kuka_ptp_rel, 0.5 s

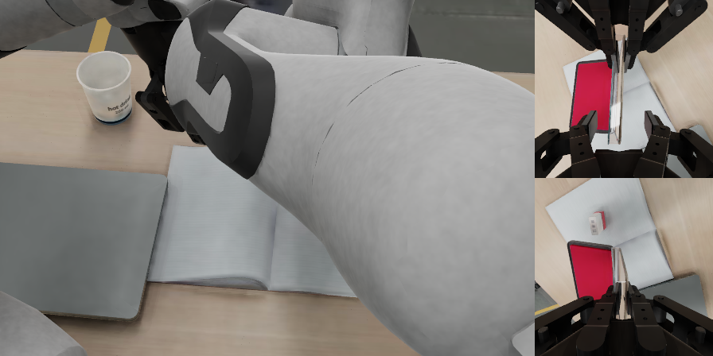R joints -11 -37 57 -158 56 141 69, 318 24 209, 18 22 -96, -91 42 -7, 6. L joints -22 -22 9 -156 -28 131 76, 349 96 216, -10 -40 -91, -91 40 -7, 53. Camera -228 -21 892, 59 6 -81, 10 -99 0

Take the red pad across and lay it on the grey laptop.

R: PTP_REL {A1 -0.32, A2 -0.36, A3 0.26, A4 0.07, A5 0.25, A6 -0.37, A7 -0.18}
R: GRIP(0.0)
L: PTP_REL {A1 0.02, A2 -0.09, A3 -0.11, A4 -0.08, A5 -0.02, A6 -0.01, A7 -0.06}
L: GRIP(53.4)
